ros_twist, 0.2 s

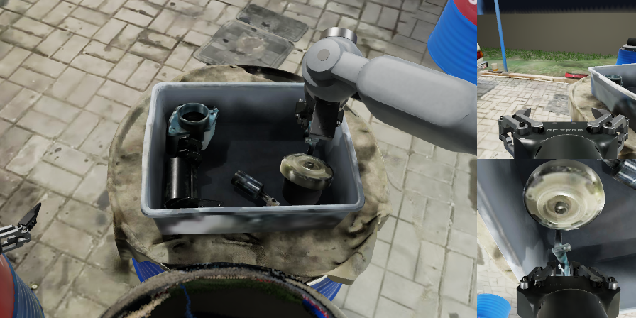R 629 -213 78, 36 -8 -93, 23 97 0, 24. L 424 338 148, 92 -27 -28, -27 -96 1, 102. Camera -1 4 848, 58 -6 -81, -3 -100 5

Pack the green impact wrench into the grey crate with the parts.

right_twist: {linear: {x: -0.001, y: 0.001, z: 0.045}, angular: {x: 0.00, y: 0.00, z: 0.00}}
right_gripper: {position: 0.000}
left_twist: {linear: {x: 0.000, y: 0.000, z: 0.000}, angular: {x: 0.00, y: 0.00, z: 0.00}}
left_gripper: {position: 0.102}
